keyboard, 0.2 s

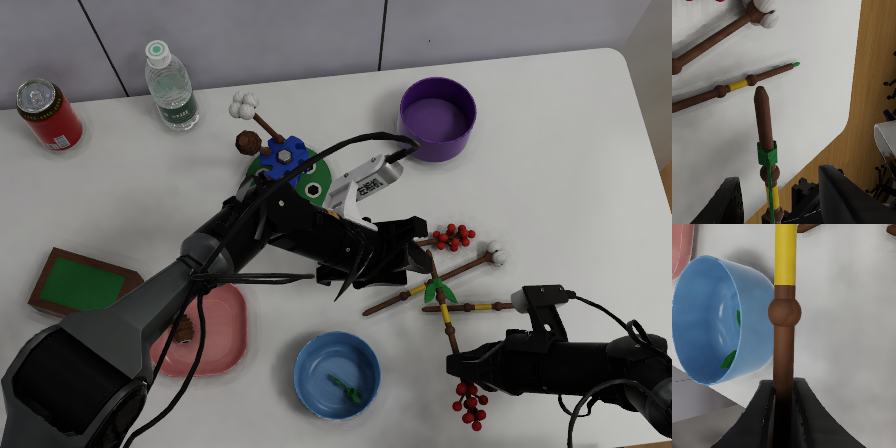R 148 908 163, -72 68 15, 69 70 19, 7. L 90 864 269, 74 67 -6, 67 -73 13, 37. Camera 1018, 0 94 35, 100 0 0

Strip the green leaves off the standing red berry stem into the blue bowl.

R> x7 L> a1 x1
